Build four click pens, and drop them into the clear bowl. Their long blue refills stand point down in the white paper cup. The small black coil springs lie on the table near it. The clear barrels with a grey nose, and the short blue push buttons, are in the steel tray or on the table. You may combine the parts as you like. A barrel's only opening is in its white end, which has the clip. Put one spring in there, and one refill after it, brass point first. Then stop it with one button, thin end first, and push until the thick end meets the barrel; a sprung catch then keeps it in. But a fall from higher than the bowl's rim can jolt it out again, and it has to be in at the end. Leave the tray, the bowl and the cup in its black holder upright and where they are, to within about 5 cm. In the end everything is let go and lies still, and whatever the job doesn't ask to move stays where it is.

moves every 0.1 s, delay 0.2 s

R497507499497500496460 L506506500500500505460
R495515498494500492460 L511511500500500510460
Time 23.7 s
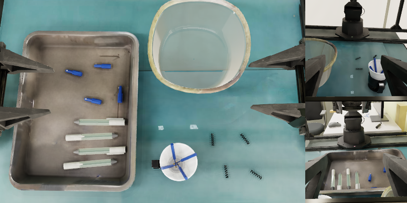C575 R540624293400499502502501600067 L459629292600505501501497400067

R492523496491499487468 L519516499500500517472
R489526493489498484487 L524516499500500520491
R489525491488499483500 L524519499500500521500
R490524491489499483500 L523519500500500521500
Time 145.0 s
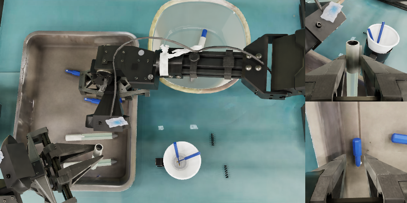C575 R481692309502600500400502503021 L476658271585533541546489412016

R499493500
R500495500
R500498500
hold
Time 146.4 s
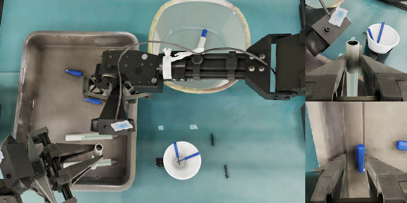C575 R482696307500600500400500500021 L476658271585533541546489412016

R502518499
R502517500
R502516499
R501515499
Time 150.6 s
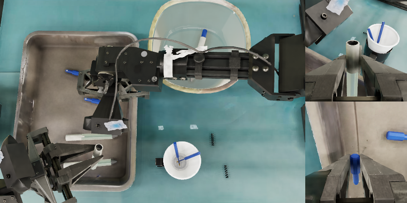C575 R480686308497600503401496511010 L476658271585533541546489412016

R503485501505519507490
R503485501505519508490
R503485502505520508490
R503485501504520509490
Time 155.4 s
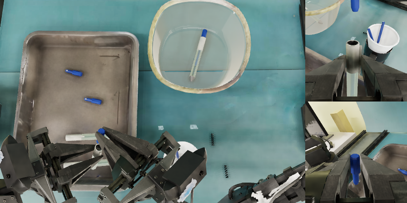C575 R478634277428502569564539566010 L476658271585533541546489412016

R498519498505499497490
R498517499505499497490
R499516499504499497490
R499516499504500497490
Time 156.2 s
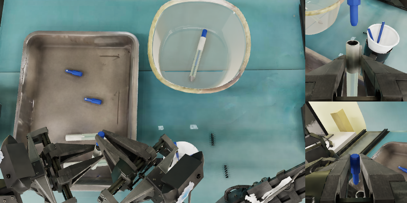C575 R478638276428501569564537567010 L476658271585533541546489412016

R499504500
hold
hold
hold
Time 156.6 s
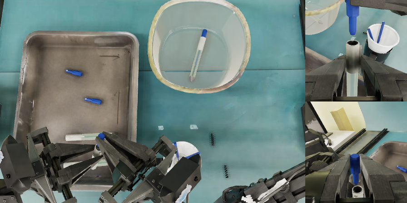C575 R477640276427500569564535568010 L476658271585533541546489412016

R501502500
R502503500
R502504499
R501504499
R500504499
R499504498
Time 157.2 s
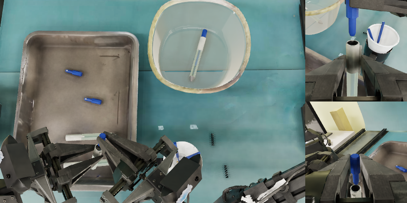C575 R478641276428500569565535568010 L476658271585533541546489412017

R499503498
R499502498
R499502498
R499502498
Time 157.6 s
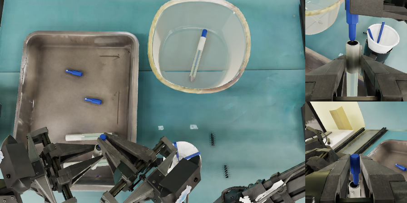C575 R478642276428500569565535568010 L476658271585533541546489412017

R498503498
R498504497
R498507497
R498510496
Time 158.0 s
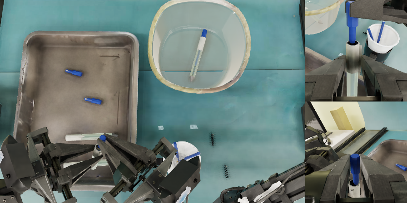C575 R477643275428499569564535568010 L476658271585533541547489412017

R497512496
R498513496
R498515497
R498513496
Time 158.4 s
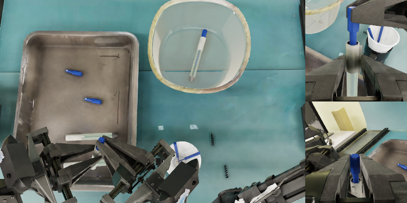C575 R477645275427498569564535569010 L476658271585533541546489412017

R498513496
R498512497
R499511497
R499507498
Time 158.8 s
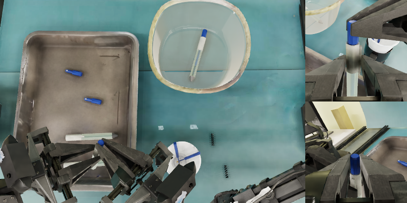C575 R476647274428497569564535568010 L476658271585534541547489412017

R500504499498500498490
R500502499498500498490 L501498500
R500499500498500498490
R501500500498500498490
hold
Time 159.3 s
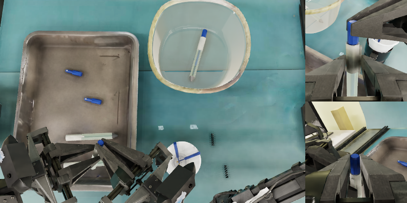C575 R476647274428497569564535568010 L476658271585534541547489412017

hold
hold
L500500500500500500516
L500500500500500500516
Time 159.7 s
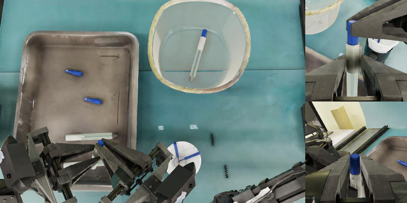C575 R476647274428498569564535568010 L476658271585533541546490412018

L500500500500500500512
R500497500 L499502500
R500497500 L499503500
R500497500 L499502500
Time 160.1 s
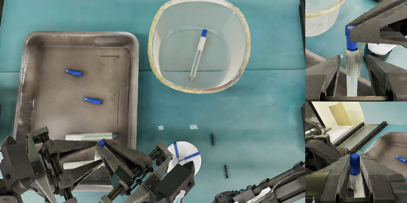C575 R476648274428501569565535567010 L476657271585532541546490412031

R500497500 L499502500
R500497500 L494499497
R500498500 L488496494
L481492490
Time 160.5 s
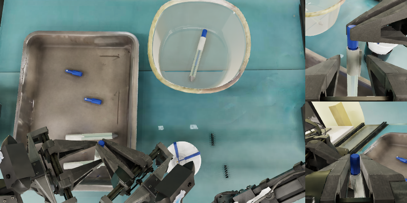C575 R476648274428500569565535568010 L476658271585533541547489412031

L476491488
R504499507499500497490 L474497490501502506500
R509499514499500493490 L474501491502503510500
R516499526497501489490 L481508495502503513500
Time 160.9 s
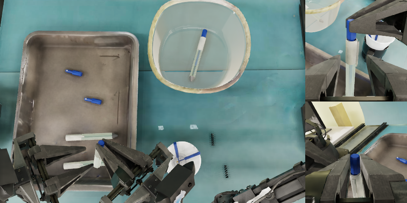C575 R477648274427502569565534568010 L468655266584536540546490412031

R520500536496502487490 L488512498502504515500
R521502542495503486490 L493514500502504515500
R522502543493503487490 L495514500500503514500
R523503542492503488490 L498513501498502513500
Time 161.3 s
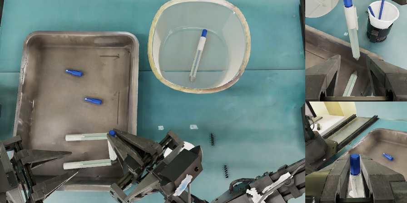C575 R483648282428513569569526567010 L463658266579548538543501410031

R523504541491503489490 L499512500498503513500
R517504530494502492490 L500508500498502509500
R517505530492503493490 L500508499497502509500
R520506532490503493490 L499510498497503511500
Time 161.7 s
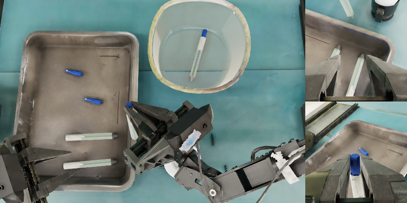C575 R491648296433529568574523563010 L462664266571561535539507408031

R522505538488504493490 L499512499496502512500
R517505532491504495490 L500508499497501508500
R517506530489505496490 L500509499496501509500
R519507531486506496490 L499512499494502512500
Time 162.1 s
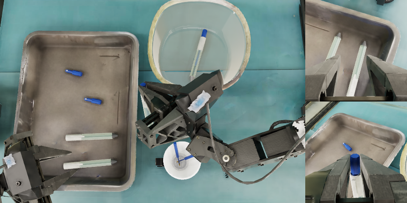C575 R497648305437540567577524559010 L461667267564570532536510407031

R519507532486506497490 L499514499494501513500
R521508536484509499490 L499516500492499514500
R522508536482510499490 L498519498491499516500
R516507526487508500490 L499516498493499512500
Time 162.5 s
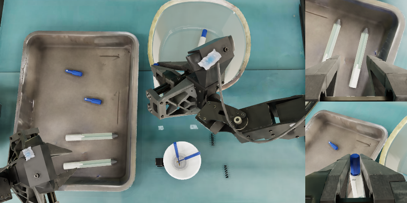C575 R504648316443553562582532547010 L460673267551582526532510406031

R515507526486509501490 L499516498492498513500
R517508526484511501490 L499520497490498516500
R519508531481514502490 L499524499489497519500
R519507533481516503490 L499524499489497519500
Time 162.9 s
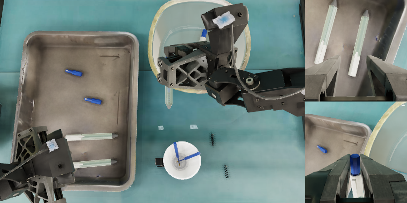C575 R509649324448562559585539534010 L458678267536591519531508405031

R517507531481516504490 L499524497489499520500
R515504529482516505490 L500524496489500520500
R514501530483517505490 L501520497490500517500
R513500530483518505490 L501517497492501514500
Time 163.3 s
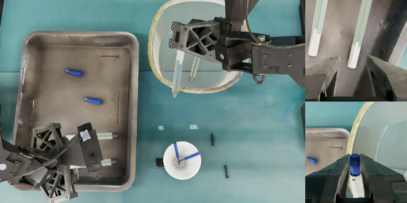C575 R518651336458574553588546505010 L457688267509599507528504404031

R514501532483518503490 L502509497496524508500
R515503534483518502490 L502504497498547504500
R516513533483516498490 L503501497498559501500
R516523533483514494490 L503501497498561500500
